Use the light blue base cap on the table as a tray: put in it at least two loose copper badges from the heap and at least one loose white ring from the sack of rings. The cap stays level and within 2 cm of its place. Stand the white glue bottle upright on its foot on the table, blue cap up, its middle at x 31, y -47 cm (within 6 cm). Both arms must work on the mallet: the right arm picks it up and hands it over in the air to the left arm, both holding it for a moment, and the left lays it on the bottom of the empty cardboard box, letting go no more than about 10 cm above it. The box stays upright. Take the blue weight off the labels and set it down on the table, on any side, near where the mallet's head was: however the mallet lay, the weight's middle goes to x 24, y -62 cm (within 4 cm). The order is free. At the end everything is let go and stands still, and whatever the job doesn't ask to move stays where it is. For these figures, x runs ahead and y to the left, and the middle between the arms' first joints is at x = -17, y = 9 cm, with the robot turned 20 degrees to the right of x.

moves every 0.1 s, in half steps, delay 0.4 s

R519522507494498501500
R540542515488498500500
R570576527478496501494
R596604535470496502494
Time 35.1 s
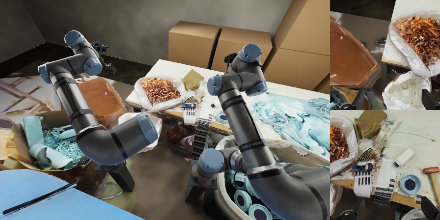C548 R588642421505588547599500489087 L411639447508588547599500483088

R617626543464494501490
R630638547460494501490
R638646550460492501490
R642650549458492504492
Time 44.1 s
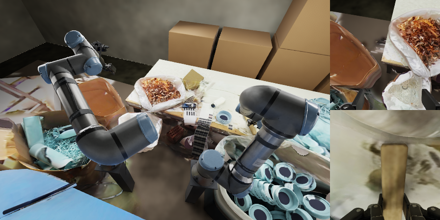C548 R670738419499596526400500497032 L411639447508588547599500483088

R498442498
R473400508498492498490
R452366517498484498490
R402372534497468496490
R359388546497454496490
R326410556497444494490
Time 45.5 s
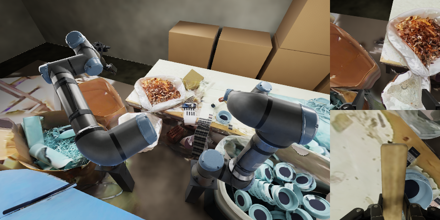C548 R635713431493597522408503460032 L414640448510588547598500479088

R285446566495432495490 L701596539498592502491
R283444566495432495490 L703598539498592502491
R283444566495432495490 L705598538498594500492
R283444566495430495490 L703598539498592500489
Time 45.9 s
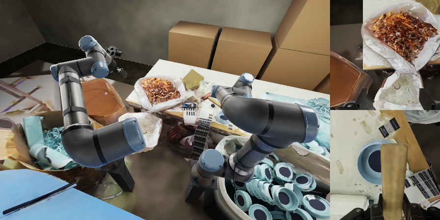C548 R609707439490598517424504435032 L432648452523588541587500451080

R283446566495430495490 L701596537498592500489
R283448566495430493490 L680584534498582502493
R283448566495432493490 L660576531500572502493
R283448566495432493490 L614554521500552502500
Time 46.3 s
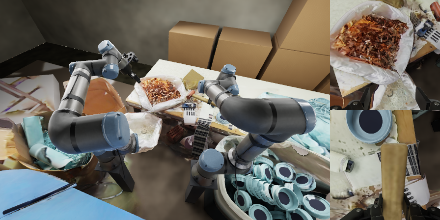C548 R583700447488599512445504416032 L457660457536589529562500421071

R283448566495432495490 L573534514500534500500
R285448564495432495490 L542518508500518500500
R287450564495432495490 L521508503500510500500
R308454557495438495490 L510502503
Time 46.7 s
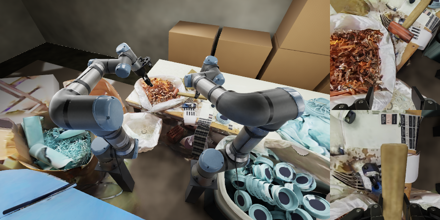C548 R557694455488599507471503404032 L478671462543589514531500405062

R325460552495444495490 L504500501
R376472537497460496490
R418482523498474498490
R456490514500486498490
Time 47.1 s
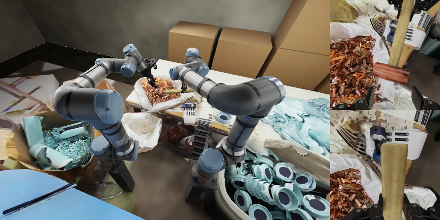C548 R532688463490599502499502400032 L485674463544589509521500402062

R479496507500492500490
R490498503
R494500503
hold
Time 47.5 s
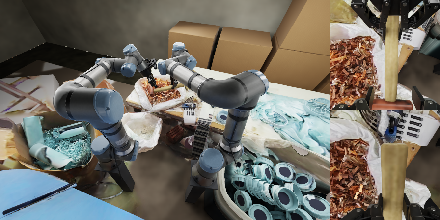C548 R515684468491600499518500402032 L485674463544589509520500402062

hold
hold
L508516501
L517534504
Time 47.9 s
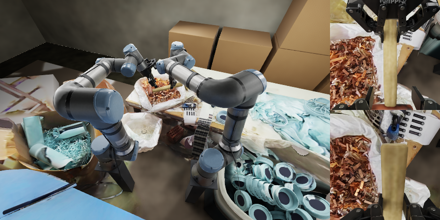C548 R513683469491600499520500402032 L485674463544589509520500402062

L525550505
L529562506
L531566506
L531566506
L529560504
L525556503
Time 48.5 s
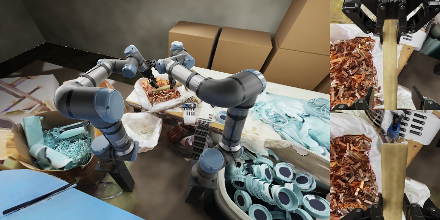C548 R513683469491600499520500402032 L487677463544589509520500402062

L518540502
L510528501
L506516501500498500460
L502510500500498500460
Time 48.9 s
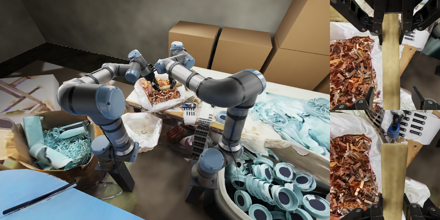C548 R513683469491600498521500402032 L491684464544589509520500402062

L500506500500498500460
L500506500
L500504498500500500460
L500504498500500500465
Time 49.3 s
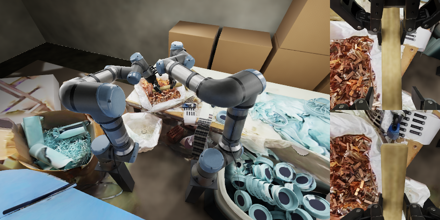C548 R513683469491600498521500402032 L493688464544589509520500402062

L500504498500500500470
L500504498500500500470
L500504498500500500470
hold
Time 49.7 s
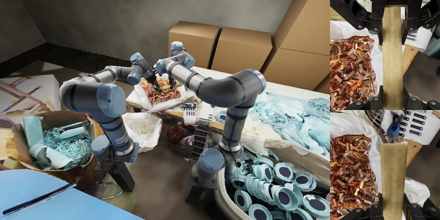C548 R513683469491600498521500402032 L493688465544589509520500402030

hold
hold
hold
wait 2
R500498500500500500532
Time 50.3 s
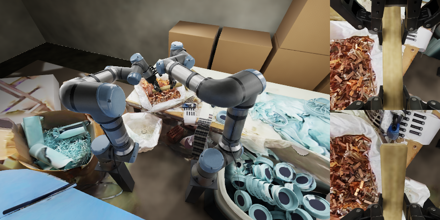C548 R513683469491600498520500402032 L493688465544589510520500402030

R500498500500500500532
R500498500500500500532
R500498500500500500532
R501470508500500500530 L471506492
R504446514500500500514 L441510484
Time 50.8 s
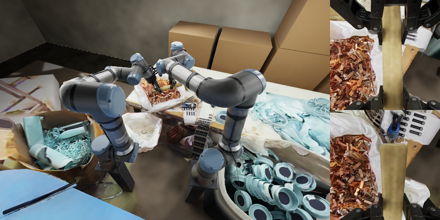C548 R513683469491600498520500402032 L493688465544589510520500402030

R506404531500494498500 L392516474500498500490
R509374549500488498500 L350522468500496500490
R508386574501466496490 L317524475498488500490
R507408592501444494490 L296526484498480500490
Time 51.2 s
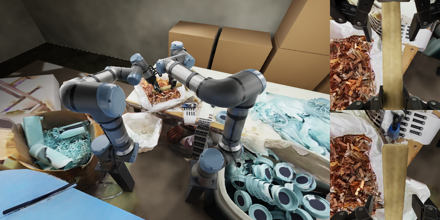C548 R513682469491600499520501402063 L492689464544589509520500402030

R503460607503422494480 L284522503496470503490
R502508615505404491480 L281518522494460503490
R498564617505396491477 L282512546492448503490
R498608617505392491481 L283506566493440505490
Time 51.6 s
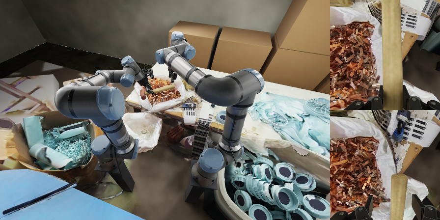C548 R513669475492600499526501403063 L476692461544589510522500402030

R498648603505404491480 L287502584491432505490
R498676591505416491484 L289498596491426505490
R499696569503436494489 L290498605491424507490
R501712548501452496493 L291500609491422507490
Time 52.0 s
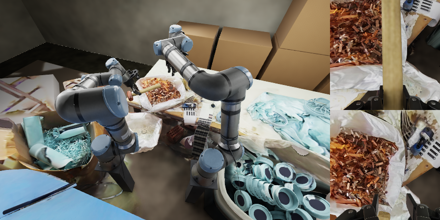C548 R513667488495600499559502419045 L450694463541590514537498407030

R502716530499470496500 L291508609491422507490
R502718516500482498500 L293518611491422507490
R503694508500490498500 L295532609491424507490
R504672501 L297544609491424505490
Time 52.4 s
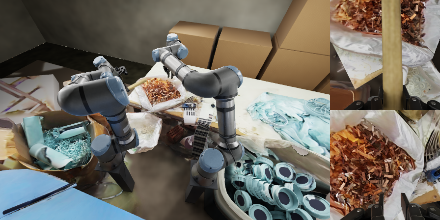C548 R513686500499600500584501446029 L425695474534592521563495422030

R504622499 L301560606493426505490
R504582497 L304574604493428505490
R504548497 L310590601493432505490
R504528497 L315604596493434507490
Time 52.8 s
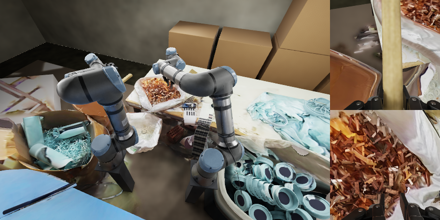C548 R512710503500600500589500454027 L400697487523594527584495446030

R502518498 L323620593493438507490
R502512498 L328630588493442505490
R502508498 L336642585493444505490
R502506498 L342650582495448505490
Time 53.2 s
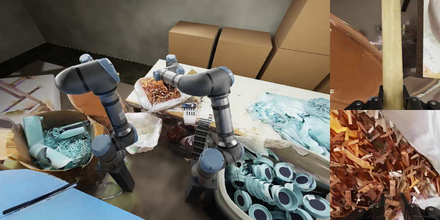C548 R513721503500600501589500455027 L377706500513595528596495474030

L347654579495450505490
L351654577495450505490
L368638567495456505490
L383622558497462505490
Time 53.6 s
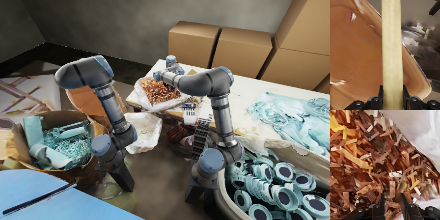C548 R513723502500600500589500455027 L357721510503596527600497499030

L417586542498472502490
L445556528498482502490
L468530517500490502490
L483514508
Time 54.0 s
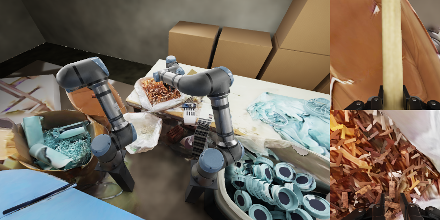C548 R513723502500600500589500455027 L339739519497597524598499519030

L491504505
L492500503
L494498503
L494498503
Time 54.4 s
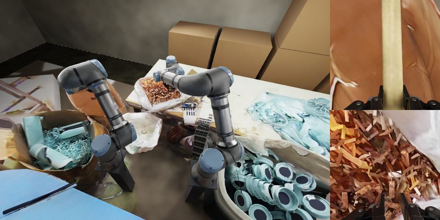C548 R513723502500600500589500455027 L332748523494597523596500528030

L494498503
L496498503
hold
hold
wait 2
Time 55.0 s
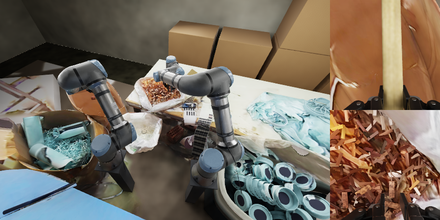C548 R513723502500600500589500455027 L331748524493597523596500529030

hold
R501504504500500500493 L500530500
R503510506500500500493 L500558500
R503516510500500500493 L500608500
R505526509 L502648498
R505530509 L502682498
R505530507 L503702495
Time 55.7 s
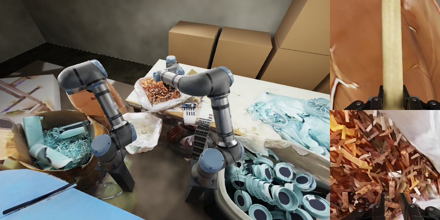C548 R513723502500600500589500455027 L331749524493597523596500529030

R503528506 L503712495
R503524504 L502716498
R502522502 L502704498
R502520500 L502692498
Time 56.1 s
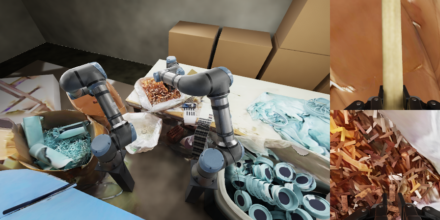C548 R513725503500600500589500455020 L330765524493597523596500529030

R502518500 L502658498
R502516498 L502626498
R502514498 L502598498
R500512498 L500578500
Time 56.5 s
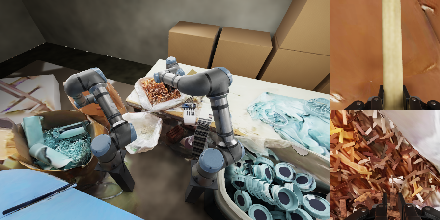C548 R514727504500600501589500455020 L331790524493597523596500529030

R500510498 L500552500
R500510500 L500534500
R500508498 L500518500
R500508498 L500510500
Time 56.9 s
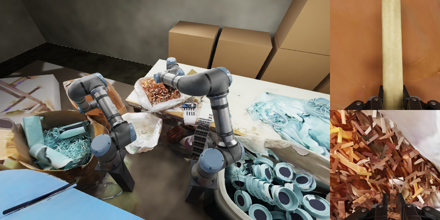C548 R514728504500600501589500455020 L331807524493597523596500529030

R500508500 L500504500
R500508500
R500508500
R500508500
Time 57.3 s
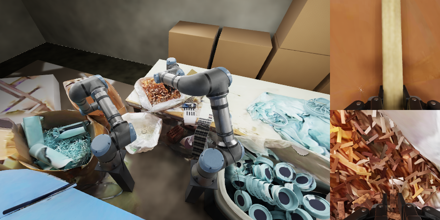C548 R514728504500600501589500455020 L331811524493597523596500529030

R500506500
R500506498
R500504498
hold
hold
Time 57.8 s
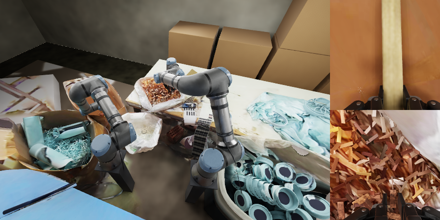C548 R514728504500600500589500455020 L331812524493597523596500529030

R500504498
R500504498
R500504500
R502506500
R502506498
R502506498
R502506498
R502506498
R502506498
R502506498
R502506498
R502506498
R502506498
R502506498
R502502498
R502500498
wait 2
R502500498498500500495
R502500498498498500495
R502500498498500500489
R500502500500500500489
R500502500500500500492
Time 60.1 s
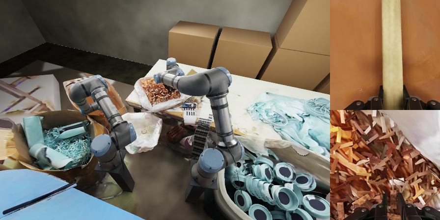C548 R514729504500600501589500455020 L331812524493597523596500529030

R500502500500500500494
R500502500500500500488
R500502500500502500490
R500502500500500500490
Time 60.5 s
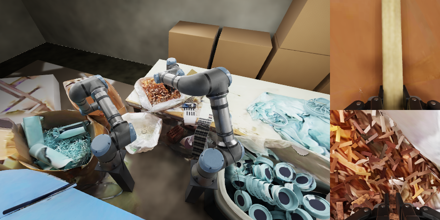C548 R514729504500600500589500455013 L331812524493597523596500529030

R500502500500500500490
hold
hold
hold
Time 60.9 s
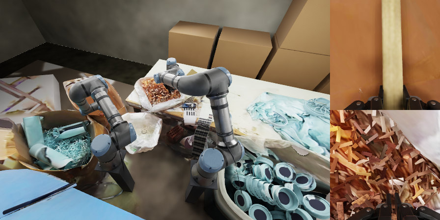C548 R514729504500600500589500455009 L331812524493597523596500529030

hold
R504474497 L500500500500500500532
R505446495 L500500500500500500532
R537434477 L500500498500500500532
R565424461 L500500498500500500532
R608440435 L502470498500500500526
R641460412 L501438496500500500512
R666474399 L503388492
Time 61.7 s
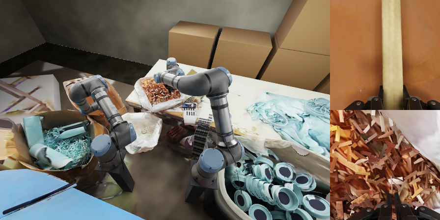C548 R514727504500600500589500455009 L331812524493597523596500529033

R679482391 L503346490
R686488386 L504314487
R688490383 L504294485
R690492381 L504282485
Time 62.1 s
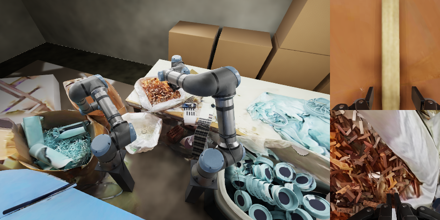C548 R525720497500600500589500455009 L331809524493597523596500529062

R690492381 L506276483
R690492381 L506274483
R690492381 L505274481
R690492381 L500276470498498498500
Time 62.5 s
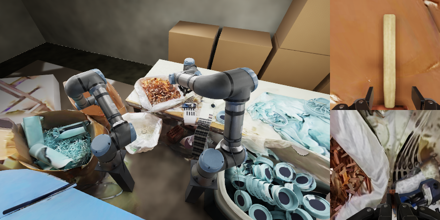C548 R547719484500600500589500455009 L331788523493597523596500529062

R689494379 L494278458498496498500
R689494379 L483290432498490498500
R689494379 L474300411498484498500
R688496381 L459324378498478498500
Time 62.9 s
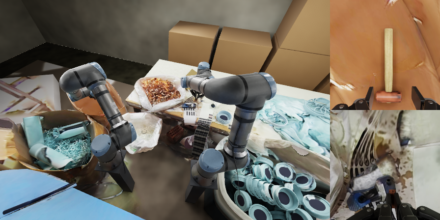C548 R571718470500600500589500455009 L331761521493597523596500529062

R688496381 L448344356498472498500
R665526397 L436376331498468498500
R643556410 L430400316498466498500
R598584436 L425422304498462498500
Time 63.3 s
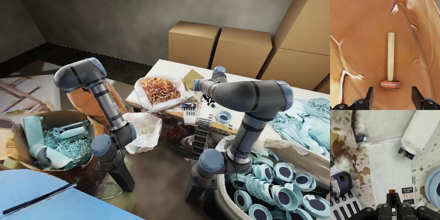C548 R594718455500600500589500455009 L329735515492597523595500532062

R563606459 L422436299498462498500
R535604475 L419446295497460496500
R518596487 L419450293497460496500
R509568493 L419452293497460496500
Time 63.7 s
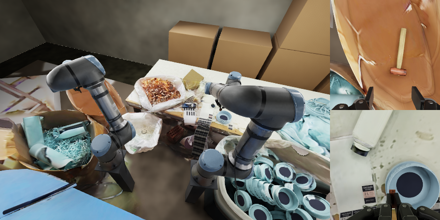C548 R614720443500600500589500455009 L321719496490597521590500544062

R503544495 L419452293497460496500
R502524498 L419454293498460498500
R500512500 L419454293498460498500
R500506500 L421454293496460499500
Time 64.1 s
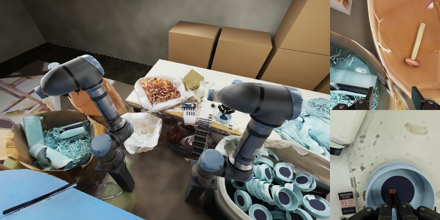C548 R620733439500600500589500455009 L311712472488598518581499558062

L421454293495460497500
L421454293495460497500
L421454293497458496500
L421454295497460496500
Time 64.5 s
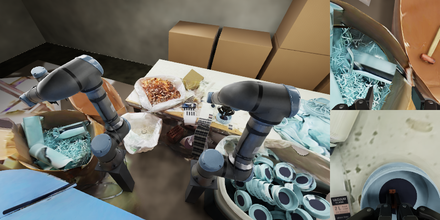C548 R620737438500600500589500455009 L300706447486598515570499571062

L422454297497460496500
L427456318498464498500
L435460337498468498500
L456472383498478500500
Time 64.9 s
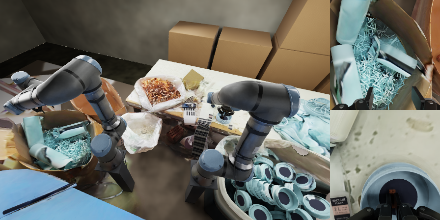C548 R620737439500600500589500455009 L290700422485598511557499582062

L472480425498486500500
L486488457500492500500
L493494479
L499496490
